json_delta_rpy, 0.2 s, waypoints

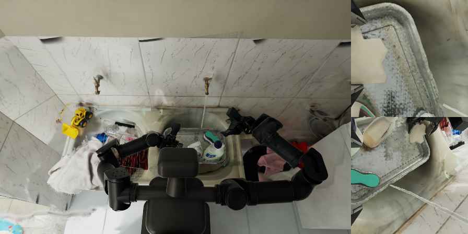R 414 -274 202, 31 53 -79, 87 -50 0, 79. L 385 19 31, 42 -17 -89, -41 -91 -1, 85. Camera -147 -4 1326, 49 1 -87, 2 -100 0

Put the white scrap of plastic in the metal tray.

{"right": {"position": {"x": -0.1, "y": 0.0, "z": 0.2}, "grip": 0.75}, "left": {"position": {"x": -26.3, "y": -2.9, "z": -17.0}, "rotation": {"roll": 0.0, "pitch": 0.5, "yaw": -1.5}, "grip": 0.70}}
